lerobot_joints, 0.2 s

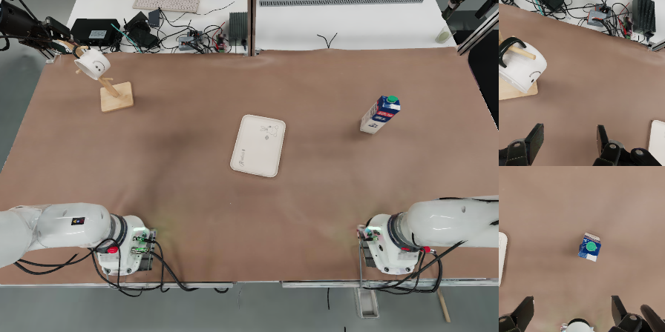R joints -5 -5 3 -84 1 77 -4, 503 -532 549, -6 1 -100, 6 -100 -1, 84. L joints 3 -18 11 -123 -22 123 16, 545 592 437, 38 -28 -88, 6 -94 32, 59. Camera -51 20 934, 35 0 -94, 0 -100 -1
{"right_j1.pos": -4.8, "right_j2.pos": -4.6, "right_j3.pos": 2.6, "right_j4.pos": -84.3, "right_j5.pos": 1.0, "right_j6.pos": 76.9, "right_j7.pos": -3.7, "right_grip.pos": 99, "left_j1.pos": 2.6, "left_j2.pos": -18.2, "left_j3.pos": 10.5, "left_j4.pos": -123.1, "left_j5.pos": -21.8, "left_j6.pos": 123.3, "left_j7.pos": 15.6, "left_grip.pos": 69}

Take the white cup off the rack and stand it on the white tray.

{"right_j1.pos": -4.8, "right_j2.pos": -4.6, "right_j3.pos": 2.6, "right_j4.pos": -84.3, "right_j5.pos": 1.0, "right_j6.pos": 76.9, "right_j7.pos": -3.7, "right_grip.pos": 100, "left_j1.pos": 0.3, "left_j2.pos": -21.6, "left_j3.pos": 17.1, "left_j4.pos": -134.6, "left_j5.pos": -39.9, "left_j6.pos": 135.9, "left_j7.pos": 32.5, "left_grip.pos": 63}
